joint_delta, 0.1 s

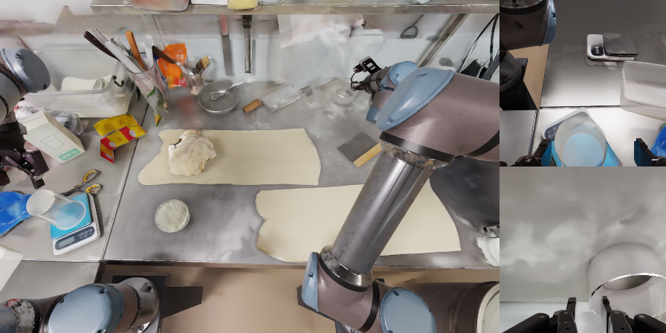R joints 66 -46 91 -172 -75 -18, 823 -473 63, 64 -1 -77, 0 100 -1, 30. L joints 104 -86 102 -71 -77 14, 286 597 229, -59 8 -80, 7 100 4, 87. Camera 63 -15 781, 46 1 -89, 1 -100 -1

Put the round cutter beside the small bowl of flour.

R501520500479499501501 L500500500500500500501
